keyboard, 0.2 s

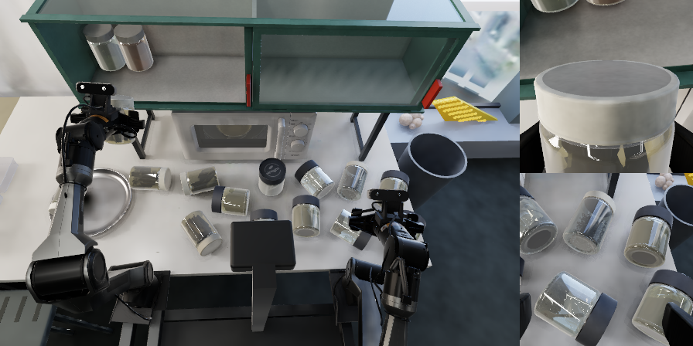R 316 701 328, 17 71 68, 99 -9 -14, 99. L -355 598 557, -8 58 81, 99 13 0, 79. Camera 918, 2 84 54, 100 -2 0

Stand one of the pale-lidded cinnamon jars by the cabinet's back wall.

L> d17 r27 w17 i7 e2 l1 x40
